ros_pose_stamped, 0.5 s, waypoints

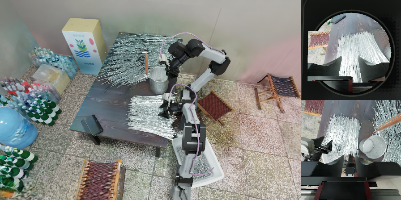R 193 -239 800, 59 22 -78, 34 -94 0, 39. L 205 -72 645, 94 0 -35, 0 -100 -1, 59. Camera 148 500 1594, 12 -56 -82, -98 -21 0
right_pose: {position: {x: 0.1927, y: -0.2392, z: 0.8002}, orientation: {x: -0.928, y: -0.165, z: -0.330, w: 0.057}}
right_gripper: {position: 0.0392}
left_pose: {position: {x: 0.2051, y: -0.0716, z: 0.6453}, orientation: {x: -0.822, y: 0.003, z: -0.570, w: 0.005}}
left_gripper: {position: 0.0588}

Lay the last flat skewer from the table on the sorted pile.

right_pose: {position: {x: 0.1924, y: -0.2382, z: 0.7997}, orientation: {x: -0.928, y: -0.163, z: -0.330, w: 0.059}}
right_gripper: {position: 0.0401}
left_pose: {position: {x: 0.2048, y: -0.0715, z: 0.6473}, orientation: {x: -0.822, y: 0.004, z: -0.570, w: 0.003}}
left_gripper: {position: 0.0602}
